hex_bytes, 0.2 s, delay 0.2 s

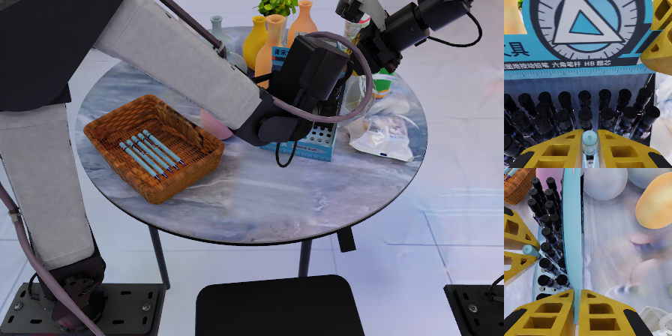R 164 319 567, -66 70 26, 30 -7 95, 1. L 103 353 533, 29 36 89, 95 1 -31, 8. Camera 493, -1 71 70, 100 1 0

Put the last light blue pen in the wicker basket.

7FB8017FC800800800FFF9117FB79A7FF7F3807F78
